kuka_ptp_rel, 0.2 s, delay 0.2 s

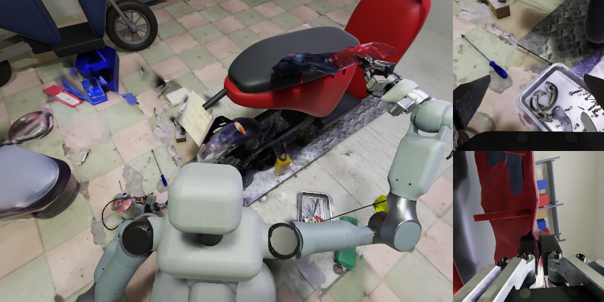R joints -143 -10 154 72 28 30 -53, 556 -453 995, 82 58 7, 2 -14 99, 6. L joints 118 -61 -48 -114 -25 6 15, 309 330 241, 80 -21 -56, -25 -97 0, 101. Camera -156 -46 1485, 53 2 -85, 6 -100 1

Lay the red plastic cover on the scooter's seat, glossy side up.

R: PTP_REL {A1 0.19, A2 -0.17, A3 -0.14, A4 -0.18, A5 0.06, A6 0.02, A7 -0.06}
R: GRIP(0.0)
